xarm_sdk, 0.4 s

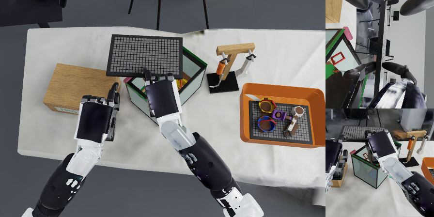R 457 64 216, 88 44 -19, 18 6 98, 6, tips 20 8 146, 12 43 143, 0 30 93, -13 21 91, -33 33 92. L 388 124 229, 90 -39 -21, 21 -5 98, 32, tips 19 11 148, 29 64 138, 28 31 78, 40 30 74, 52 31 72. Camera 143 -19 770, 37 5 -93, 12 -99 0
right.set_servo_cartesian([457.1, 64.2, 216.2, 100.8, -1.5, 116.2])
right.set_gripper_position(53)
right.move_thumb(20.3, 8.3, 146.4)
right.move_index(12.3, 42.9, 142.7)
right.move_middle(-0.2, 29.8, 92.7)
right.move_ring(-13.2, 20.6, 91.1)
right.move_little(-33.4, 32.7, 92.3)
left.set_servo_cartesian([387.6, 123.6, 229.2, 102.1, 2.1, 66.8])
left.set_gripper_position(291)
left.move_thumb(18.5, 11.1, 147.5)
left.move_index(29.2, 63.8, 137.6)
left.move_middle(28.1, 31.4, 78.4)
left.move_ring(39.8, 30.2, 74.4)
left.move_little(51.6, 31.5, 72.3)

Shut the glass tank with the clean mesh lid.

right.set_servo_cartesian([456.9, 64.5, 216.1, 100.8, -1.5, 116.3])
right.set_gripper_position(0)
right.move_thumb(20.2, 7.8, 146.6)
right.move_index(12.3, 43.1, 142.8)
left.set_servo_cartesian([381.9, 128.1, 230.1, 102.3, 2.2, 66.8])
left.set_gripper_position(358)
left.move_thumb(18.5, 11.6, 147.4)
left.move_index(29.2, 63.7, 137.5)
